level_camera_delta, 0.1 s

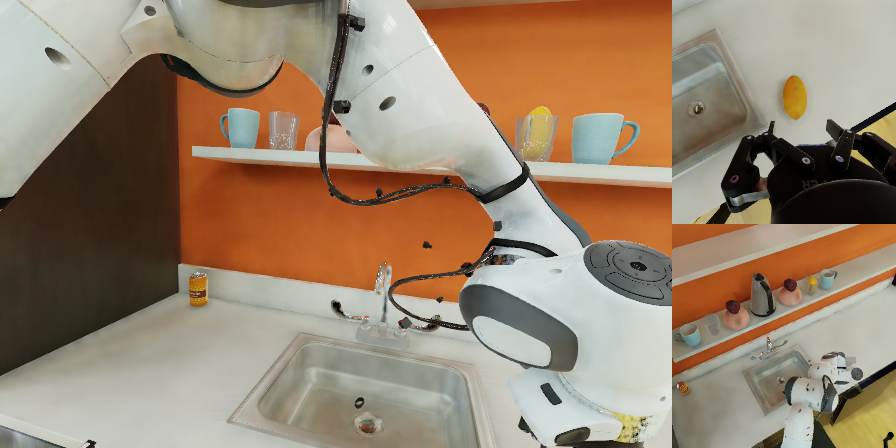R 340 366 364, 31 88 35, 74 1 -68, 87. Camera 576, 1 16 99, 100 -5 0

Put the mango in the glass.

R507518507500500500500
